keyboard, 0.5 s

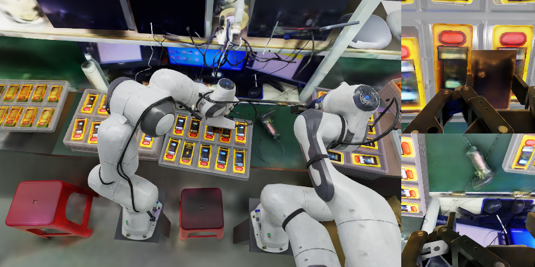R 429 759 498, 3 89 45, -100 0 6, 88. L 112 1072 613, -2 100 -2, -99 -2 17, 54. Camera 1152, 2 88 47, 100 -2 0

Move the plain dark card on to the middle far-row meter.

L> a22 f15 w4 x10
